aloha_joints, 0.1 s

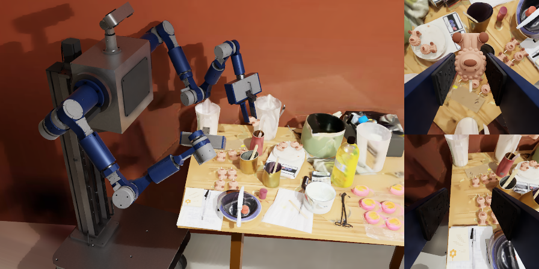R joints -48 79 64 -89 77 97 -53, 389 -24 238, -13 75 -64, 99 17 0, 52. L joints -128 -111 111 -109 4 130 3, 492 219 235, 33 -18 -93, -48 -88 0, 35. Camera 872 -1410 1286, -28 78 -56, 94 34 0
[-2.227, -1.941, 1.941, -1.910, 0.065, 2.270, 0.047, 0.41, -0.831, 1.371, 1.120, -1.557, 1.336, 1.691, -0.922, 0.60]

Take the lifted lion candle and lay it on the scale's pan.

[-2.298, -1.950, 1.909, -1.817, 0.114, 2.243, -0.042, 0.28, -0.807, 1.339, 1.151, -1.563, 1.377, 1.730, -0.916, 0.61]
